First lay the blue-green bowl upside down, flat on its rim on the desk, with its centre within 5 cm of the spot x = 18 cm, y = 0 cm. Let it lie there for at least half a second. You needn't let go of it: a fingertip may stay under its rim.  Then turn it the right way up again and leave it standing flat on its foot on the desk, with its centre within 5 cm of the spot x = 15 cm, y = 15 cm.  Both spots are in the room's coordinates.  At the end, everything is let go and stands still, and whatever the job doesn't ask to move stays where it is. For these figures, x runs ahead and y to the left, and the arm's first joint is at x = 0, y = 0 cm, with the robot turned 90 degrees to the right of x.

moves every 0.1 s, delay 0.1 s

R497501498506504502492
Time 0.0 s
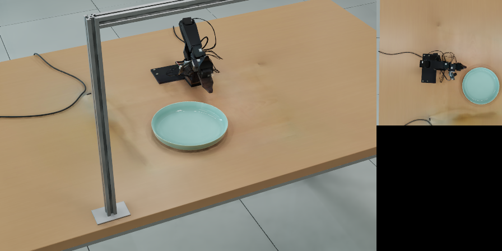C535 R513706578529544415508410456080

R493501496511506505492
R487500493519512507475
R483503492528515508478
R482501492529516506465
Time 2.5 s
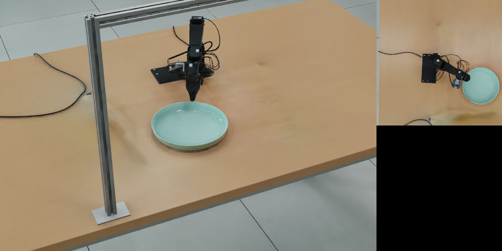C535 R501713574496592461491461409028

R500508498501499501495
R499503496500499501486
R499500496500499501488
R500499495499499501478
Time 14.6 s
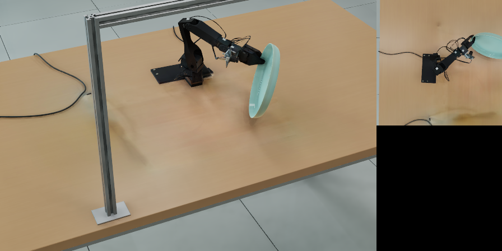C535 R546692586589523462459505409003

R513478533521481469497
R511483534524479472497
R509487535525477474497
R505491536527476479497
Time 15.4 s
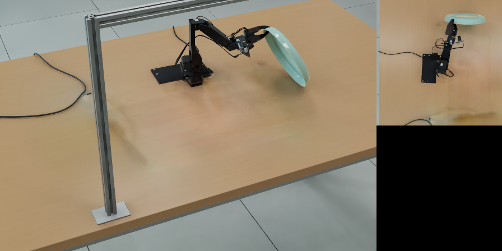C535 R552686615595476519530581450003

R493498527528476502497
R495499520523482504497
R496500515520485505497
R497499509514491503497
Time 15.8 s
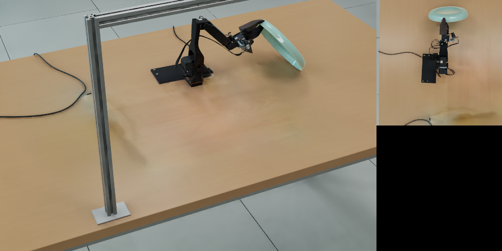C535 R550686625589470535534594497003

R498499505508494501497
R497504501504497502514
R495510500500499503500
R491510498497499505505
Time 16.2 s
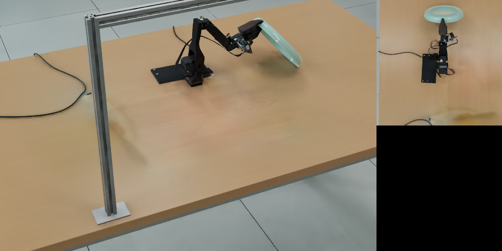C535 R549688626588470537529595510007

R487507496497499507500
R485506494496499507504
R485509494495500509500
R486512494495500510507
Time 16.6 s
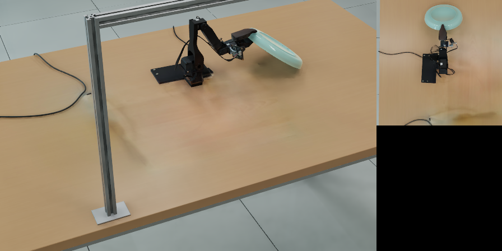C535 R544694624591488539512599503013

R488513495495500509500
R491513496494500510507
R494513497494500511506
R495513498494500510509
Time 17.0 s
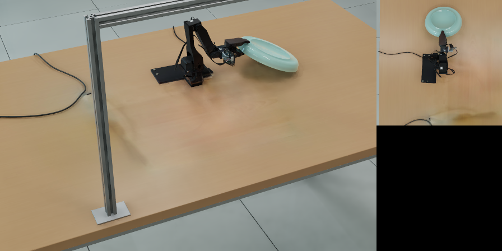C535 R539702622591509540492600494021

R495514498494500510506
R496514498494500510507
R496514497494500510500
R496511498495500508500
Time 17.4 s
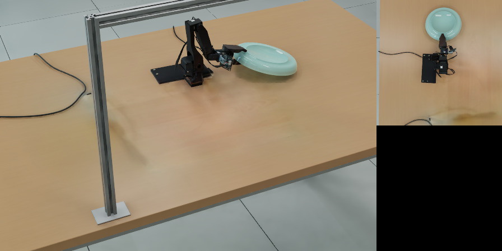C535 R536708621588528539476596487029

R496510498496500507500
R497508498497500504500
R497507498498500502500
R499507499
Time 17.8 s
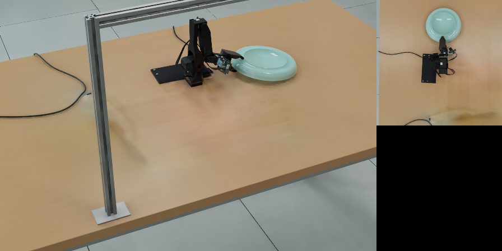C535 R534713620584539537465592482031

R500507499499500500500
R500503500
hold
hold
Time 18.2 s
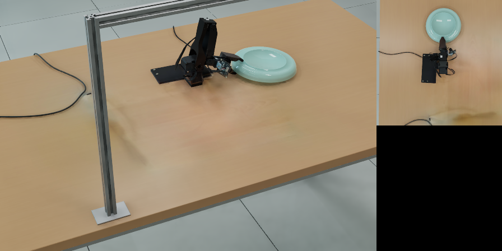C535 R534714620585538537466593482031

hold
hold
hold
hold
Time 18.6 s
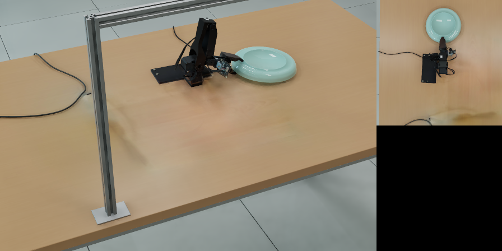C535 R534714620585538537466592482031

hold
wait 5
R500496500500500499500
R500492500
R500488500503500494500
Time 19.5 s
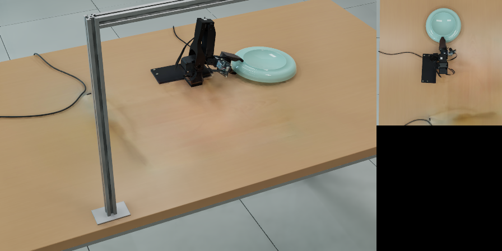C535 R534714620583542536463591481031

R502484500505500489500
R502481501506500487494
R502477501507500484494
R504474502508500482489
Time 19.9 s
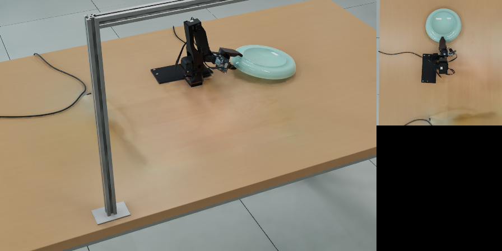C535 R533709620587532538472595485030

R505472502509500480492
R508470504509500478489
R511469505510500477491
R514470506510500477489
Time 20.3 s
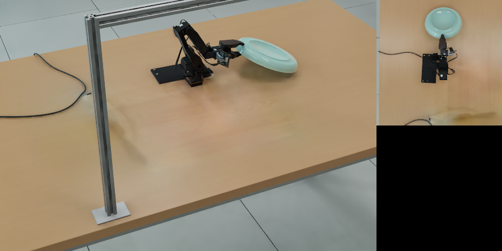C535 R536700621591507540494600496019

R515473507509500479491
R516477508508500481491
R516480508507500482494
R511483506505500488491
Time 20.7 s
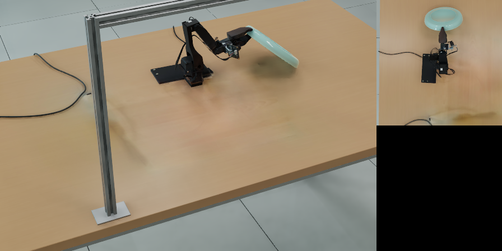C535 R542691624590480539519598506008

R507484504504500491494
R503483503502499494500
R500480502500499495500
R497478502495500492500
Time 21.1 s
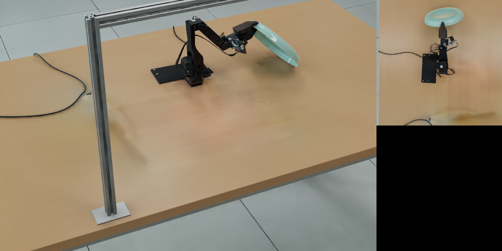C535 R546687625589477539522597507004

R496477503491500489497
R494479504483501488497
R492481505476501486497
R490483506472499486497
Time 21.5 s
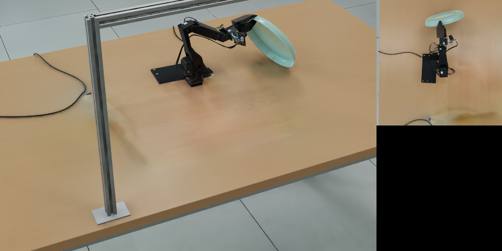C535 R544684627588484544526595481003

R489485507469497486497
R488487507467494487497
R487488507467491488497
R487491507467489487497
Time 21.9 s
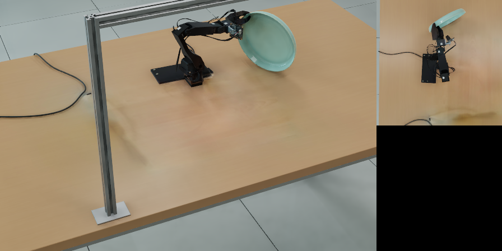C535 R540684630583508556536568436003

R487493507468486485497
R487497507468484485497
R488501506468482484497
R489502506470479484497
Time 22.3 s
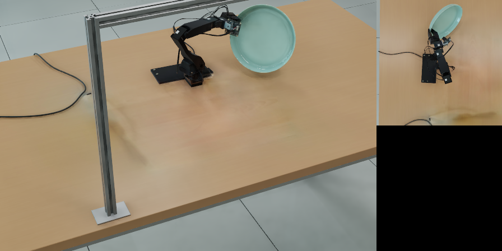C535 R535688632569536563560520423003

R488503507470477484497
R488503508472474484497
R489504508473472484497
R489506508474470484497
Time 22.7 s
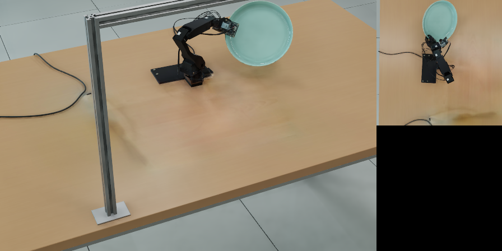C535 R529694634551560562585475455003

R489507508475468486497
R489508507476467486497
R489508508478465487497
R490509508480464488497
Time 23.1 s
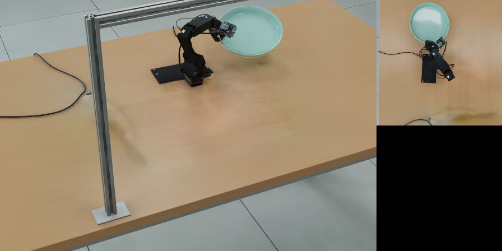C535 R523701635530581550588456519003

R492510507482464489497
R494510506485467490497
R496510506489471492497
R498511506493479495497
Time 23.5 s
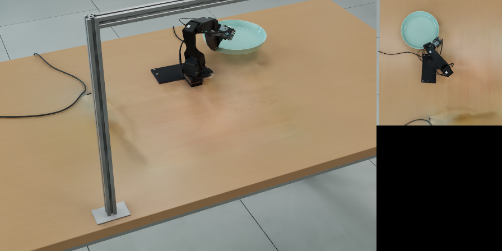C535 R519708636515593533558464573003

R499511505497488497497
R501508505501493497497
R502506505503497498497
R502507505504499497497
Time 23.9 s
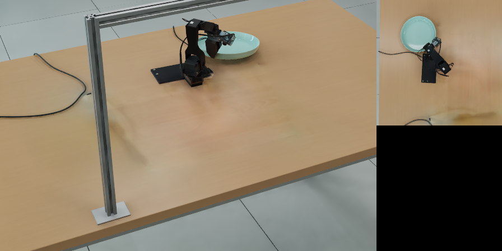C535 R518713636511596526545472585003

R501510504503499498497
R501509503503499498497
R500509501
R500506500
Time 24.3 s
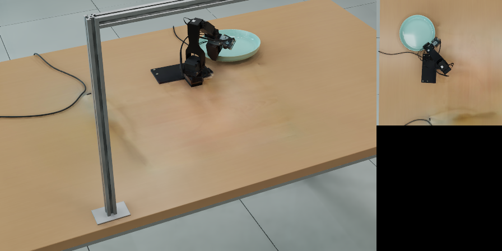C535 R519716637515594532544465583003

R499503500
hold
hold
R499501500500499500514
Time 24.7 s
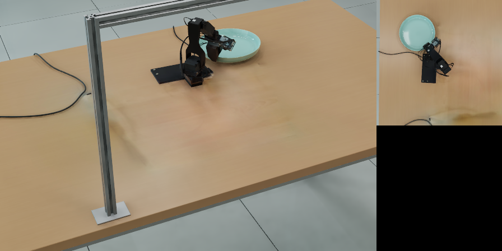C535 R519716638515593532544464582003

R499501499499499500509
R498500498500499500518
R498498497501500499513
R498492497501500499512
